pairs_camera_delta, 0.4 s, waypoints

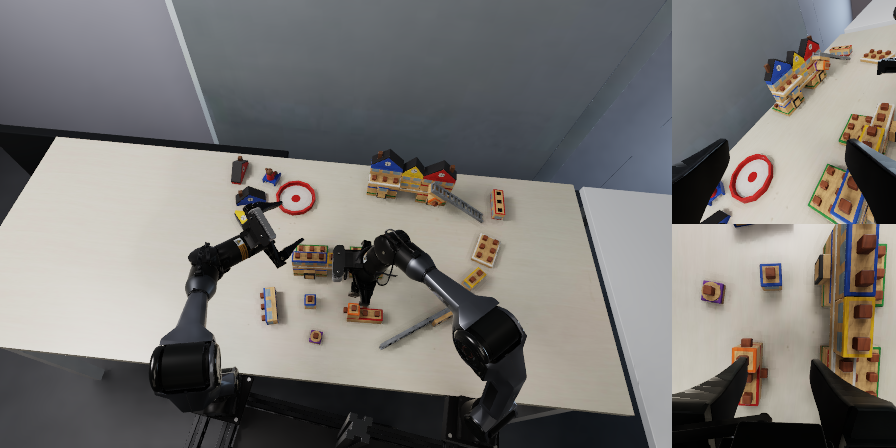R 45 147 993, -35 47 81, 8 -85 52, 55. L -119 0 952, 70 -39 59, 51 86 -5, 97. Camera 1056, 3 -51 -86

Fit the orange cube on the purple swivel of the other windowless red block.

R: position x=+2 y=+52 z=+6 rotation rx=+0.0 ry=+13.6 rz=-7.9 grip=-1 | L: position x=+0 y=+0 z=+0 grip=+1
